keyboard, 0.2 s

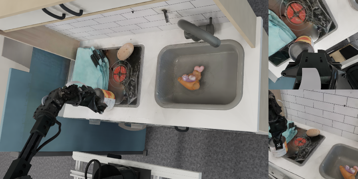R -562 645 135, -1 100 1, 75 1 -66, 24. Camera 770, -55 81 21, 83 56 0

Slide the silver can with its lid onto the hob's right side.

> x7
